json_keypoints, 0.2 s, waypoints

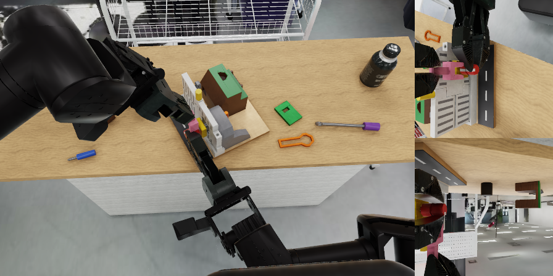R 472 77 175, 91 41 0, 0 0 100, 19. L 485 74 256, 21 -45 -87, 91 42 0, 9. Camera 136 55 827, 45 -2 -89, -5 -100 0
{"right": {"points": [362.4, 27.9, 175.0, 471.9, 77.0, 155.0, 472.0, 77.1, 194.2]}, "left": {"points": [459.6, 128.7, 359.8, 498.2, 80.3, 255.9, 471.5, 67.9, 256.0]}}

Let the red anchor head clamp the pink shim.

{"right": {"points": [357.9, 36.7, 175.7, 467.0, 86.6, 165.6, 467.0, 86.6, 185.6]}, "left": {"points": [459.7, 128.6, 359.9, 493.9, 78.4, 255.9, 475.8, 69.9, 256.0]}}
